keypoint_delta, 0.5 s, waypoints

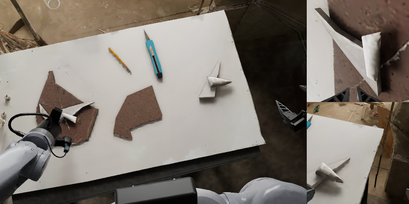R 374 898 215, -41 59 69, 86 -1 52, 78. L -296 1048 187, 9 80 59, -42 57 -71, 6. Camera 1118, 0 98 21, 100 0 0

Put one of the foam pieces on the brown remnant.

L525476546464538383491549433
